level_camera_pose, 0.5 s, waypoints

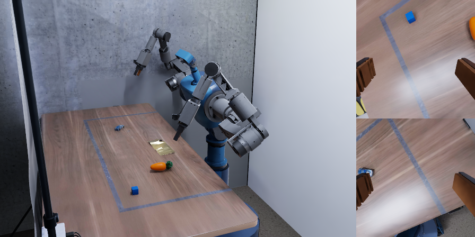R -264 511 2245, -44 88 -17, 14 25 96, 68. L -2 547 1300, -45 88 -16, 12 24 96, 68. Base. Camera 778, 0 34 94, 100 0 0
R434628811456588483514525596068 L499637575455588484512524596068 B500500500

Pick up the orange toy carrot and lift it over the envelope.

L482659593500600497495503600068 B501500501
